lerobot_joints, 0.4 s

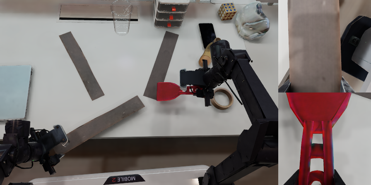R joints -4 98 79 -65 -11 -86, 336 -286 106, 10 19 -98, 99 -12 8, 36. L joints -3 51 24 -45 24 54, 162 224 41, 22 -41 -89, -88 -48 1, 57. Camera -3 10 859, 41 -10 -91, -8 -99 7
{"right_j1.pos": -3.5, "right_j2.pos": 97.8, "right_j3.pos": 79.4, "right_j4.pos": -64.8, "right_j5.pos": -11.1, "right_j6.pos": -85.7, "right_grip.pos": 42, "left_j1.pos": -3.1, "left_j2.pos": 50.6, "left_j3.pos": 23.7, "left_j4.pos": -45.4, "left_j5.pos": 24.1, "left_j6.pos": 54.5, "left_grip.pos": 66}

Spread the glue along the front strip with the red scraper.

{"right_j1.pos": -14.4, "right_j2.pos": 87.2, "right_j3.pos": 64.2, "right_j4.pos": -52.4, "right_j5.pos": -15.7, "right_j6.pos": -67.6, "right_grip.pos": 23, "left_j1.pos": -12.1, "left_j2.pos": 48.9, "left_j3.pos": 35.4, "left_j4.pos": -47.9, "left_j5.pos": 13.6, "left_j6.pos": 23.4, "left_grip.pos": 51}
